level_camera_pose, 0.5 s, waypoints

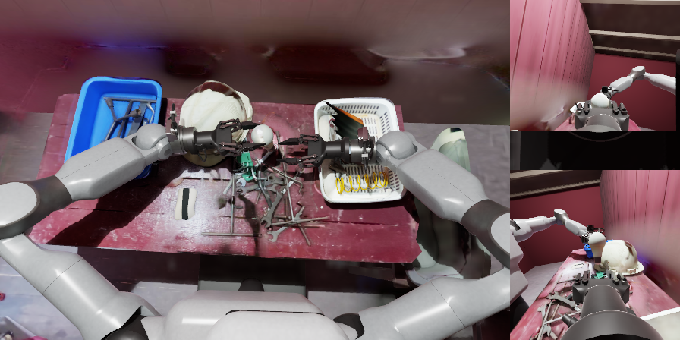R 76 846 289, -96 29 6, 11 15 98, 53. L 16 761 307, 99 -9 7, 5 -18 -98, 57. Camera 972, 0 96 27, 100 0 0
R519712322404529506511515598053 L504690327599491507505482402057

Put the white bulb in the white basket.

R511706324404528506510514598050 L504690327599491507505482402017
